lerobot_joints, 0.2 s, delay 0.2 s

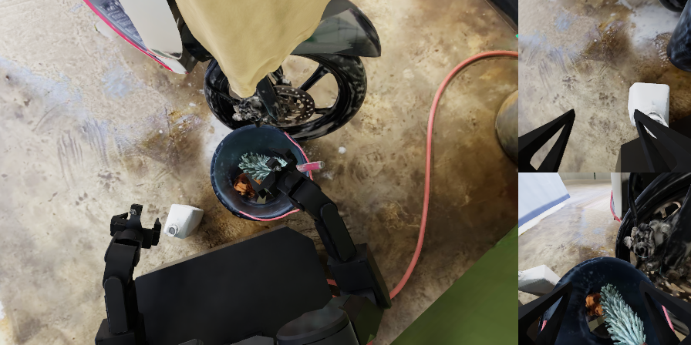R joints 7 27 -3 -112 -35 23 42, 384 -226 336, 76 47 -45, 51 -86 -2, 99. L joints -3 -14 -11 116 6 -16 -76, 354 165 263, 54 -10 -84, -49 -85 -22, 86. Camera 245 -178 1155, 14 -4 -99, -33 -95 -1
{"right_j1.pos": 7.4, "right_j2.pos": 27.3, "right_j3.pos": -2.9, "right_j4.pos": -112.5, "right_j5.pos": -35.3, "right_j6.pos": 22.8, "right_j7.pos": 42.0, "right_grip.pos": 99, "left_j1.pos": -3.3, "left_j2.pos": -13.6, "left_j3.pos": -11.1, "left_j4.pos": 115.8, "left_j5.pos": 5.6, "left_j6.pos": -16.0, "left_j7.pos": -75.9, "left_grip.pos": 86}

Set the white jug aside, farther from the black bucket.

{"right_j1.pos": 19.9, "right_j2.pos": 39.8, "right_j3.pos": -8.3, "right_j4.pos": -120.9, "right_j5.pos": -46.8, "right_j6.pos": 33.8, "right_j7.pos": 41.9, "right_grip.pos": 99, "left_j1.pos": 21.1, "left_j2.pos": -34.3, "left_j3.pos": -56.7, "left_j4.pos": 118.2, "left_j5.pos": 29.1, "left_j6.pos": 19.6, "left_j7.pos": -89.6, "left_grip.pos": 76}
